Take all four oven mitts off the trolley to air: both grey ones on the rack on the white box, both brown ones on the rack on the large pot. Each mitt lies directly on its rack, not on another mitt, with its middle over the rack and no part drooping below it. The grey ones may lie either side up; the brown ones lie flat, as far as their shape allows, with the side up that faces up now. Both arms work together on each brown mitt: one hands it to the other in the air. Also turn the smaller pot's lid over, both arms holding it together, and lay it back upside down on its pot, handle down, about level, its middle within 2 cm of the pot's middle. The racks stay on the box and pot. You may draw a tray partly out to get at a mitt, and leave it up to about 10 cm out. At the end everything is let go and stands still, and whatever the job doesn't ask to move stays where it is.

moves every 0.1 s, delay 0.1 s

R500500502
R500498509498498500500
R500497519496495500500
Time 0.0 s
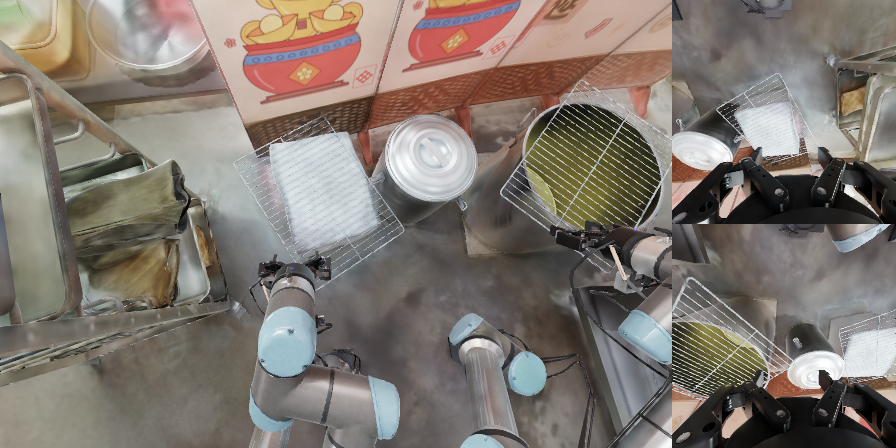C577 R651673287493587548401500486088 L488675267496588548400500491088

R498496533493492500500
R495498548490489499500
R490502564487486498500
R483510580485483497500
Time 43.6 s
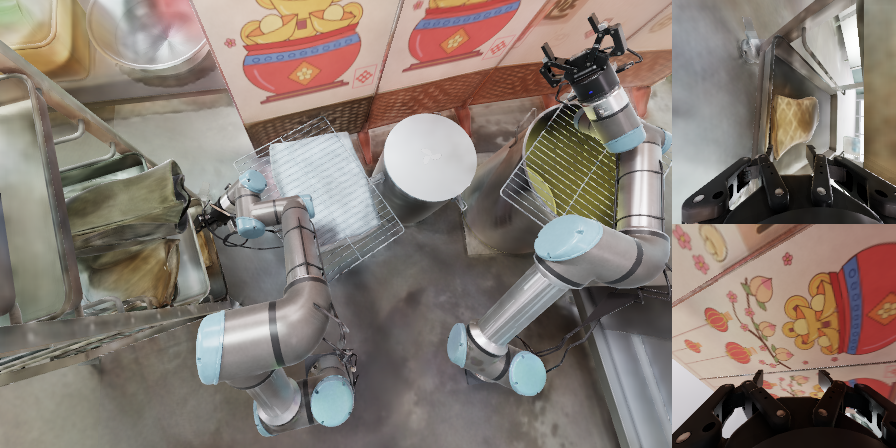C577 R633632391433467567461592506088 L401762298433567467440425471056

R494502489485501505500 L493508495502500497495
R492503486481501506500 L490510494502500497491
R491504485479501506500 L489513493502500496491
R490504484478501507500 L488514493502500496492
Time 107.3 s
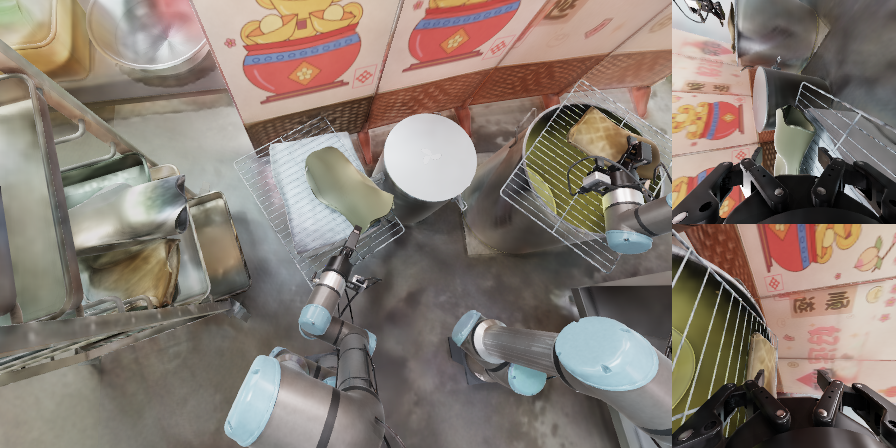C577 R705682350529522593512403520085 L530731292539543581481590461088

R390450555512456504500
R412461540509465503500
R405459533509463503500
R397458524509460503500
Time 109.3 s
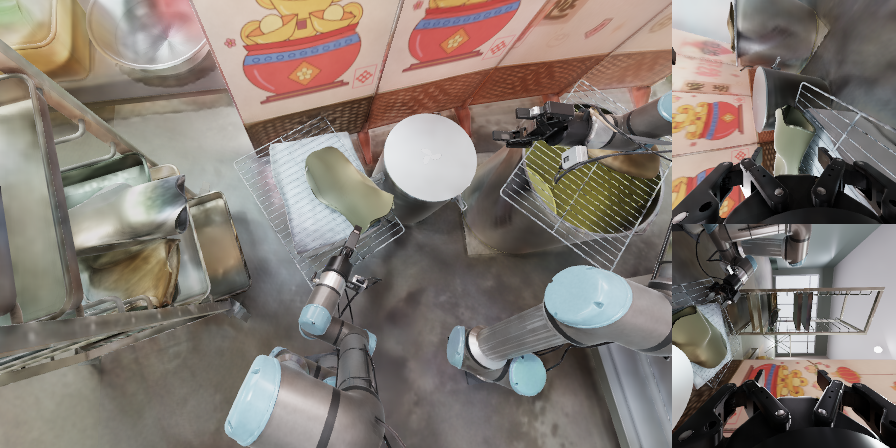C577 R598646336400504503496400501085 L530731292539543581481590461088

R492503473501483497500
R495502483501489498500
R497502491500494499500
R499501495500497499500
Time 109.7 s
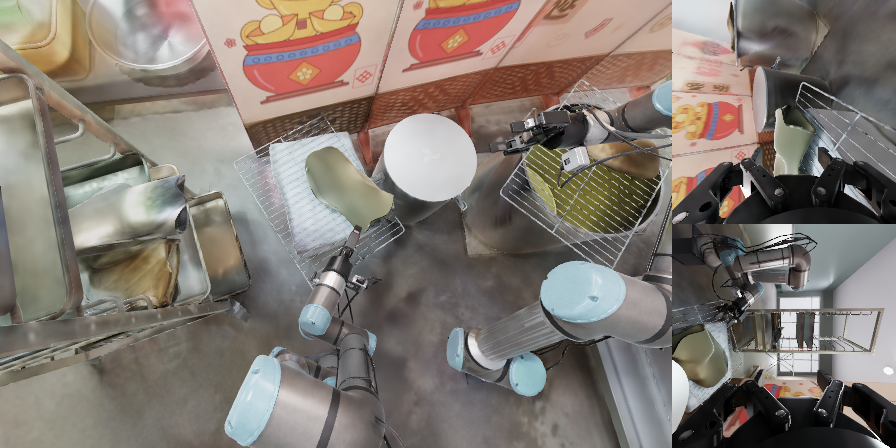C577 R596647329401506488494400499085 L530731292539543581481590461088

R499501498
hold
hold
hold
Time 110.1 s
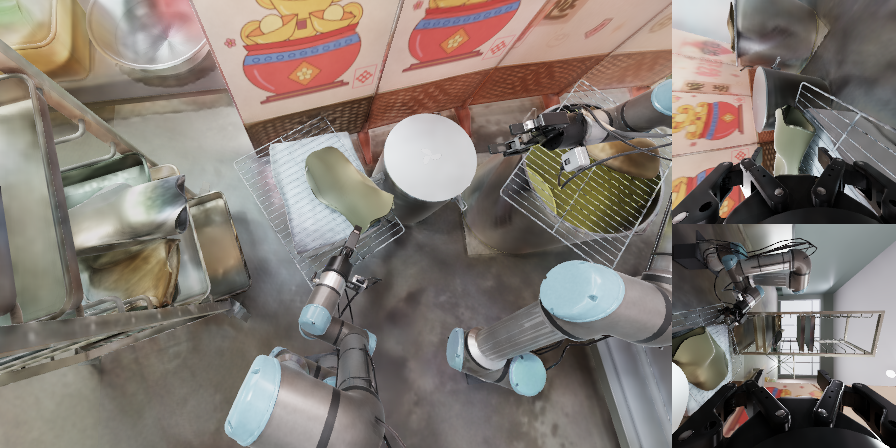C577 R595647328401507486493400499085 L530731292539543581481590461088

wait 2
L499499501
L497497506500497498500
L493493515501494496500
L487488525501489493500
L480483536502484490500
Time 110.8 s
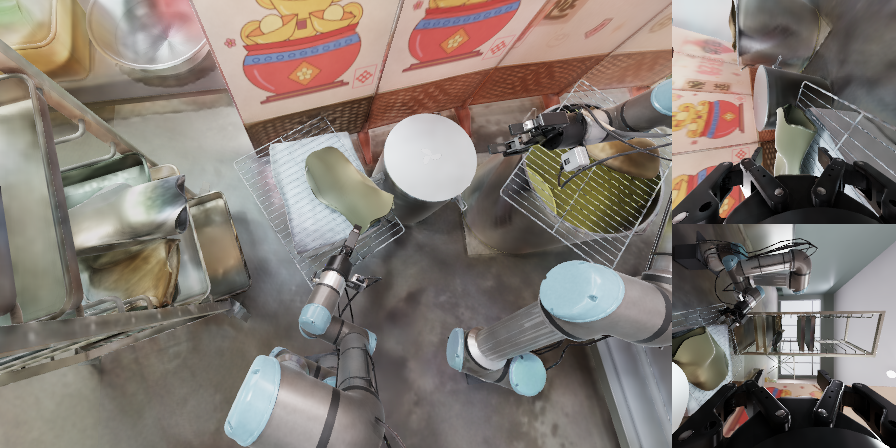C577 R595647328401507486493400499085 L529730293538543582483590461088

L473478546503478487500
L466472554504474484500
L459466561506470481500
L452460566507466477500
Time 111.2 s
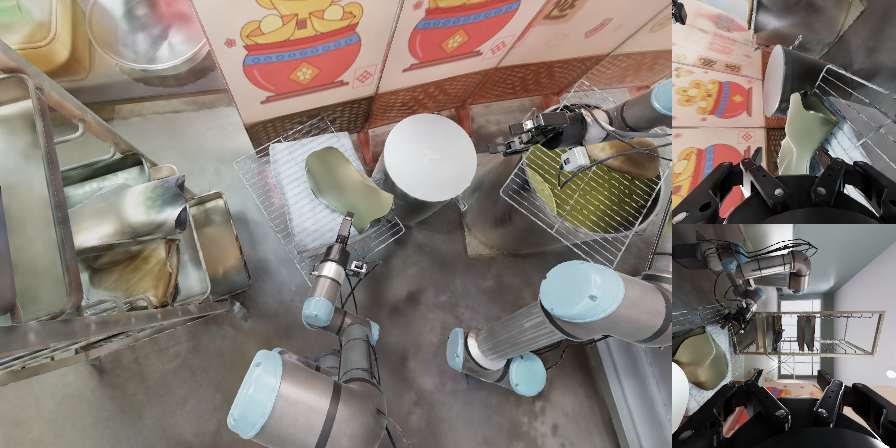C577 R595647328401507486493400499085 L522724305527537589501592462088

L444454568510463473500
L437449569512460469500
L430445567515458466500
L424440563519457463500
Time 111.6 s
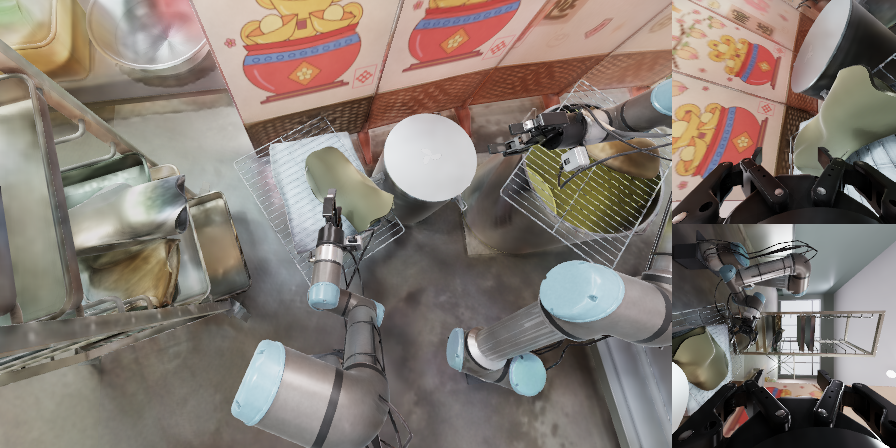C577 R595647328401507486493400499085 L511714319508527596528592472088

L418438557522456460500
L414436549526456458500
L410435540530456456500
L408436530534456455500
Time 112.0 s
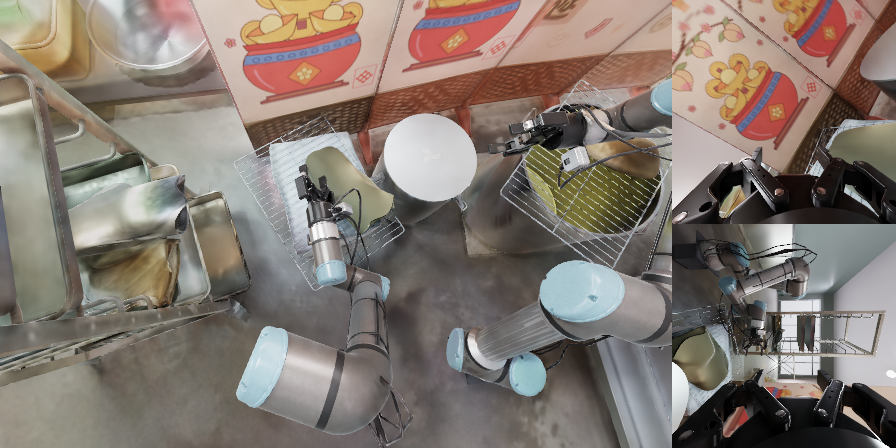C577 R595647328401507486493400499085 L492700334478513597561579504088

L408438520538457455500
L409441509542458455500
L411446499545459456500
L415451490548460457500
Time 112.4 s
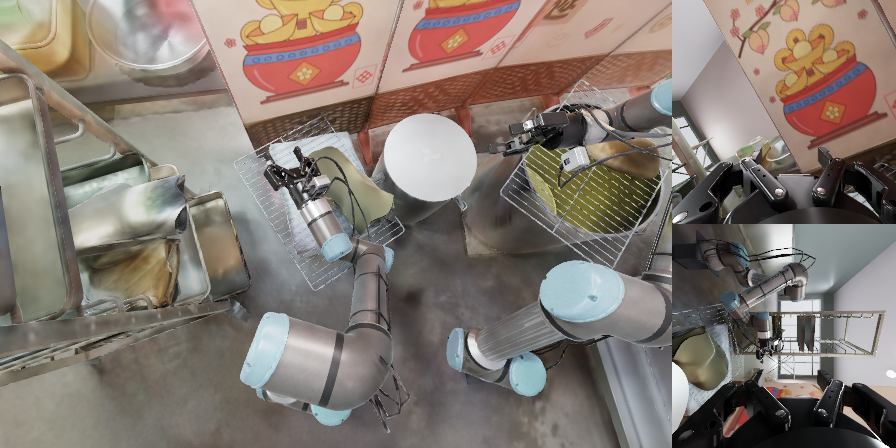C577 R595647328401507486493400499085 L468682340443498582575538553088

L420457481551461459500
L425464474552462461500
L432470468553463464500
L439477463554464467500
